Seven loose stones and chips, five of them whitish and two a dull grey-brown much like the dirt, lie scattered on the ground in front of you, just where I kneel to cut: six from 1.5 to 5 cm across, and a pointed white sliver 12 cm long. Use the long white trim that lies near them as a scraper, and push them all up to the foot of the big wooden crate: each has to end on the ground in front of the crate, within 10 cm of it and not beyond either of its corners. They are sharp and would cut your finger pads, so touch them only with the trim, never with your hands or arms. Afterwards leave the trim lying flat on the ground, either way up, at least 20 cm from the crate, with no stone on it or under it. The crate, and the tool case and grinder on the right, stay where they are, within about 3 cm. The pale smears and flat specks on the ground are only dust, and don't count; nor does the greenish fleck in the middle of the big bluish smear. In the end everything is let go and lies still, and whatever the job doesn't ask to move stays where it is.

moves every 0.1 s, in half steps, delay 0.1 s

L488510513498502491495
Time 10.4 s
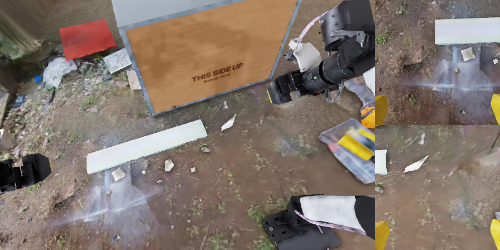C556 R561601343487587547596500527095 L391602292486588545596500528095

L474522528495504482495
L461534545493506473487
L457538557494510467490
L468534556499514466495
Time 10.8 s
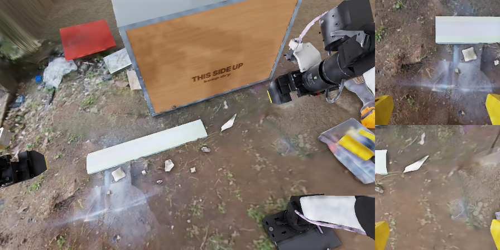C556 R561601343487587547596500527095 L384608297496592539595492530081

L473534555503514468489
L478534556507516469489
L478538558507516469494
L486526544507512475500
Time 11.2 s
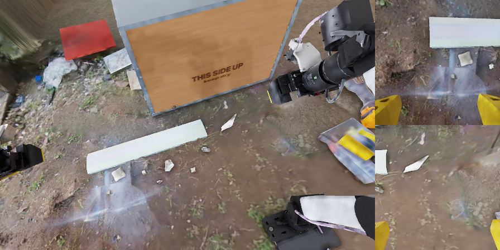C556 R561601343487587547596500527095 L377616306512592537594477527070

L488530544506512477490
L487534546507512475490
L480542557507512473495
L486536542504510476500
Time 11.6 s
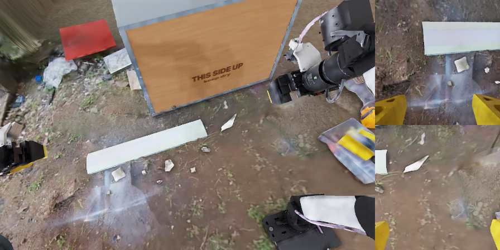C556 R561601343487587547596500527095 L373623313523590537592467523060

L491542539504510476492
L495542540506510477492
L491552547505510474495
L494544538504508478500
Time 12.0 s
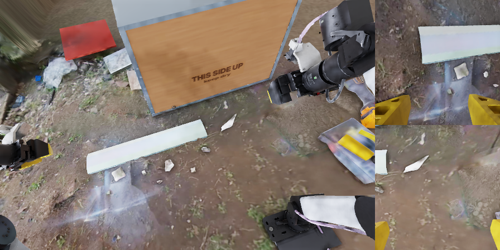C556 R561601343487587547596500527095 L371632319533588535589459520053

L497548534503508480494
L501550534503506480495
L499558543504508478500
L501548535503506482500
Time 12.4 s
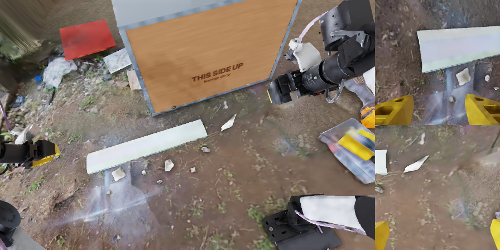C556 R561601343487587547596500527095 L369642324541585532586452519047

L506556533501506482500
L511556528499504481500
L510562532497504481500
L511556528497504482500
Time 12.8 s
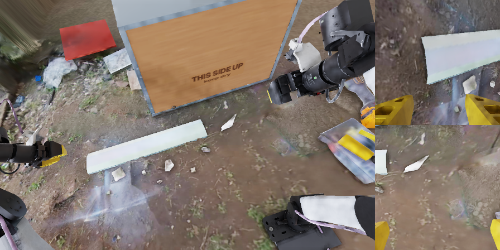C556 R561601343487587547596500527095 L367653328546584530583447520047

L521548522495504482500
L529536516495502482500
L529528514496502484500
L530528512494500484500
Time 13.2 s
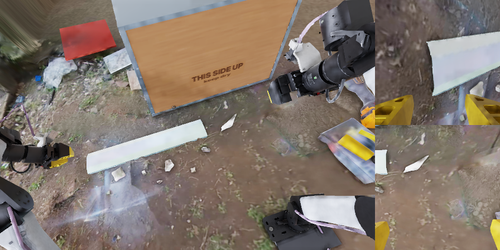C556 R561601343487587547596500527095 L369661330550582526581444520047

L526526509494498484500
L525524509494498484500
L523520508494498486500
L523520508495498486500
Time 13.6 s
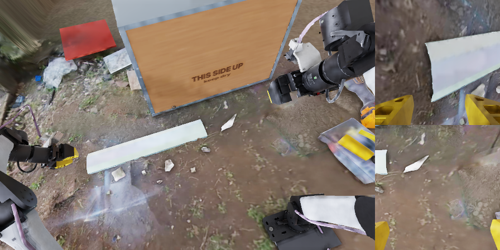C556 R561601343487587547596500527095 L371664331552582524579443522047

L523518508495498486500
L523516506495498486500
L521514506495498486500
L520510503495498486500
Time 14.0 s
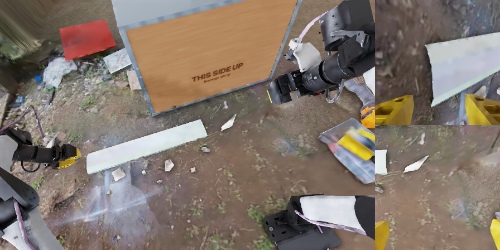C556 R561601343487587547596500527095 L372667331553581523579442523047

L518506503497498489500
L515502504497498489500
L515502504499498489500
L515502504499498489500
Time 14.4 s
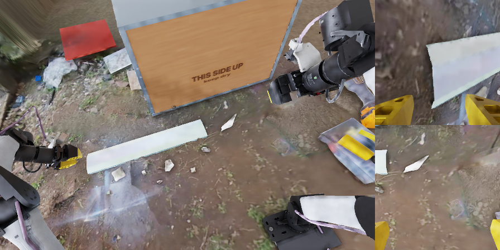C556 R561601343487587547596500527095 L372667332554581523578442523047

L516502500497498489500
L513500499496500491500
L507498498
L503496497
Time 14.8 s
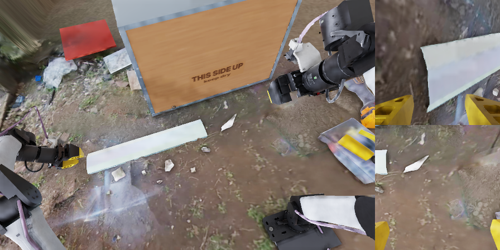C556 R561601343487587547596500527095 L373668332557579522575439524047

L501496496
hold
hold
hold
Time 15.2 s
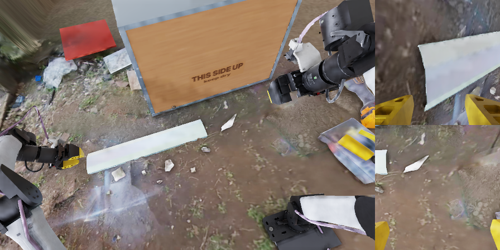C556 R561601343487587547596500527095 L374668332558578521574438525047

hold
L510516494496504501500
L522532487490510499500
L526544488488510499493
L525552490488510499493
L520552489488510499493
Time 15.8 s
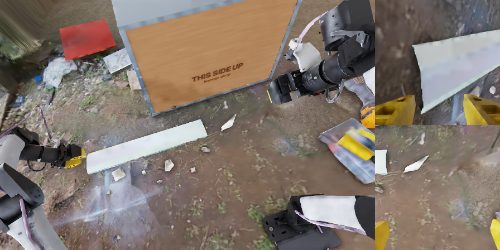C556 R561601343487587547596500527095 L377670332560578518574437524041

L511548491489508501500
L507536491493506502500
L505528495495506503500
L507524496497506503493
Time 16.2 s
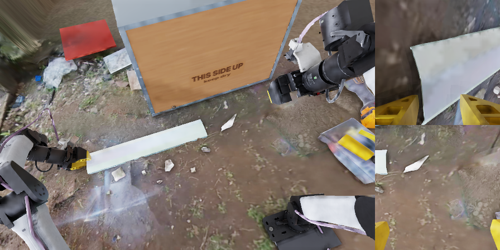C556 R561601343487587547596500527095 L379674331562577514573437525038

L509524496496506505493
L511526497497504503491
L513526497497504503495
L511522497497502503492
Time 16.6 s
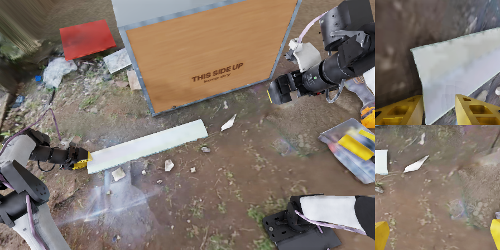C556 R561601343487587547596500527095 L380676331562578513574437524026

L511518499497502503495
R473502501502492501500 L506514500
R445506504502484499500 L504512499
R420510505504476499494 L504512499499502504479
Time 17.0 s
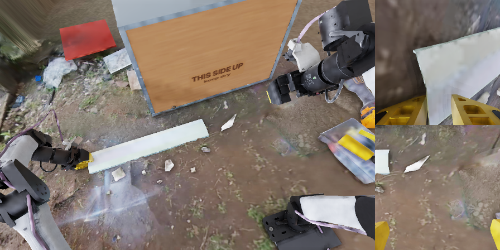C556 R557601343485587547595500531095 L381676331562577513574437524021

R415510508507476498494 L504512499498502506479
R416512512507476498500 L503514497496502507483
R444508514506486500500 L499512496495502509484
R444512516506486500495 L497512495495502509484
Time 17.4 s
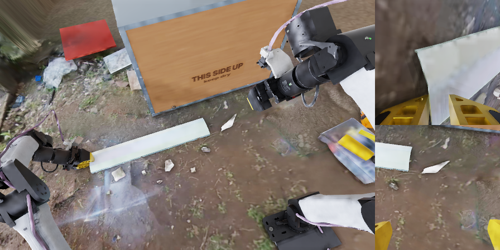C556 R542603343478586545588498547089 L382676332564576515572435523017

R436514514506482500495 L497512495495502509490
R416518512507476498500 L497510495493502509490
R439512512504482499500 L497510495493502509490
R440514515506484500500 L495504495499502510490
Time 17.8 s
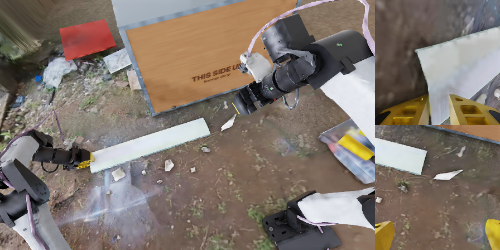C556 R531606343473586543582497558085 L383676332563576515572435523017

R436516514506480500500 L493498494503502511490
R420520513509474498500 L491492493507502512490
R411526513509470498494 L489486495515502514490
R413528515509468498494 L487480496524504517490
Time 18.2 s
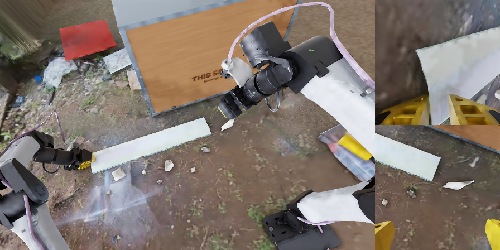C556 R521609344468585542574495567082 L384676331562577517573436523017

R417526515509470498500 L484476500530504519490
R415526514511468499500 L477474508540506521490
R411528513511466499500 L473470513546508521490
R418528511510466501500 L470468517548508522490
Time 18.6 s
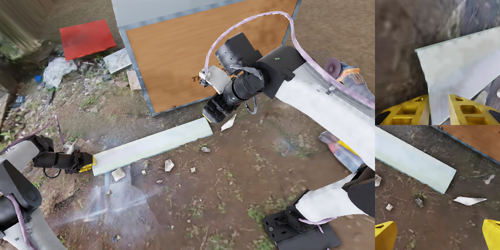C556 R508614345464585539563491577080 L386675328559578523575437520017

R416530510510464501495 L470468517550508522490
R412530509510462501495 L469468516554508521490
R415528506508464502500 L469468516552508521490
R411532507508462502500 L468468518554508521490
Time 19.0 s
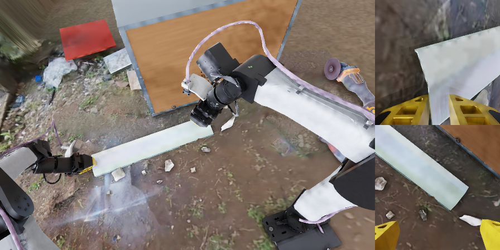C556 R496621347459584535549488586075 L387674327555576534578439511017

R411528507510460503500 L470468517556510522490
R415518508509462505500 L470470519554510521490
R411514507511460505500 L470470517554510521490
R409512508511458507500 L471472515556510522490
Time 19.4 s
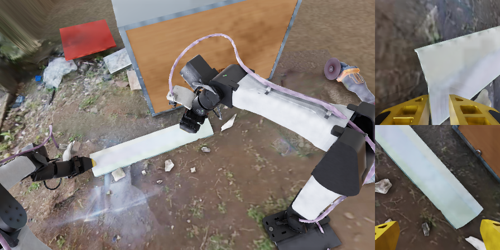C556 R485628347456585529533486593075 L387672326551573545581442502017

R415512506511462507500 L471472515554508521490
R414520503509460507500 L472474513554508521490
R412524503509458505500 L472476511556508522490
R420518503509462505500 L472478511552508523490
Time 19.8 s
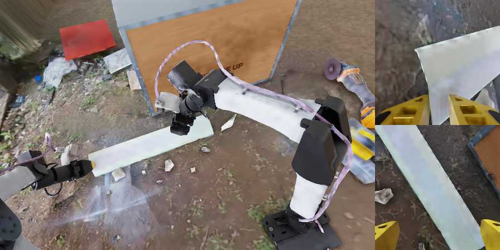C556 R474634349451584523516483597075 L388670325548566558584446492016

R418522502509460505500 L473480509554508523490
R417526500509456505500 L473482507554506523490
R425520500507462506500 L471484507549506524490
R426532498507460504500 L471486507547506525490
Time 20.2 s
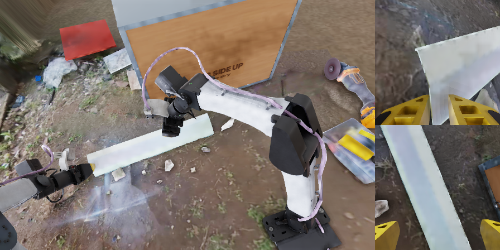C556 R463640350448584517499479598075 L388669324546556569586451482016

R432534498505460504500 L471490507545504525490
R434534498505462504500 L472492505543504524490
R452522495503470503500 L469494508535502524490
R461520491501474502500 L466496509525500523490
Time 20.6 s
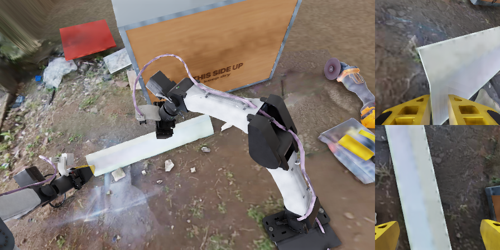C556 R455646351447584512484476596075 L389668323546546576586456475015

R465514490501476504500 L466498509519500522490
R465516490499476504500 L466498509515500521490
R470522490498478501500 L466500509513500520490
R472522488498482499500 L466500509513500520490
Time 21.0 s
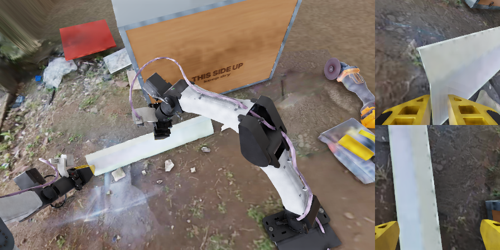C556 R451648352445583509476474593075 L389668323545544577587458473015

R477518485498484499500 L469500508511500520490
R480516484496484499500 L471502507510498517490
R479514486496484501500 L472502505508498517490
R480516488496484501500 L474502503506498514490
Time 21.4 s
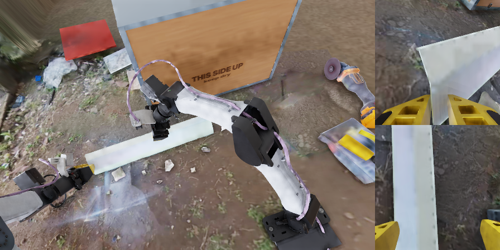C556 R448650353444583507471473592075 L388667324545542578587461470015

R485516486496488501500 L477504502503496513490
R490512485494490500500 L477504502501496511490
R492508485494492500500 L479504500499496510490
R492506485494494500500 L481504501500496508490
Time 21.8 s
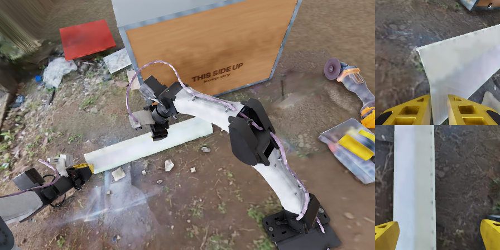C556 R447652353444583506468473591075 L387667324545542579588464469014

R492508485494494500500 L483504502498496506490
R494506486494494500500 L487504501497496503490
R493506488496494501500 L494504498496496499488
R496504491 L497504497495496496488
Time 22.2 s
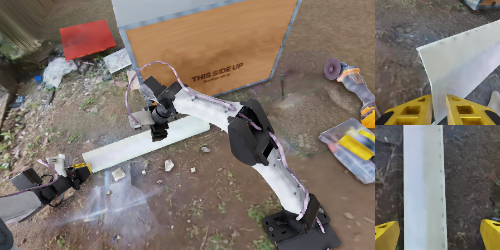C556 R447652352444583503467474591075 L385667325543543580590468469012

R497502495 L499504498495496496489
L499504498495496496490
L499504498495496496490
L499504498495496496490
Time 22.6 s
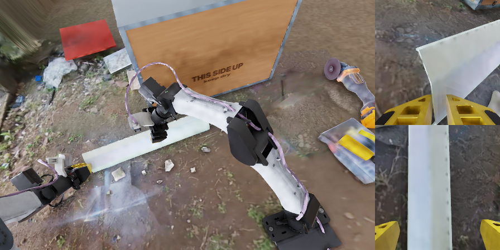C556 R446652351444583502466475590075 L385667325542543580590468469012

L499504498495496496490
L499504498495498496490
L499504498495498496490
L501504498
L501504496
L501504496
L501504496
L503504497
L503504497
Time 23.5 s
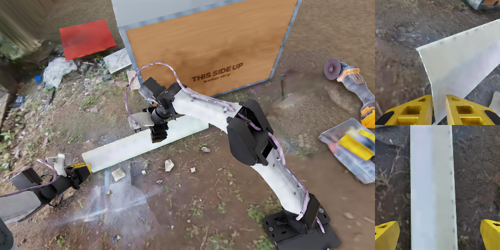C556 R446653351444583502466475590075 L385667325542544580590468470012

L503504497
R517522513497500497500 L503504497
R532544526493498496500 L503504497
R539558531491498495500 L503504497
R532568534494500498494 L503504497
R518572532499502502494 L503504497
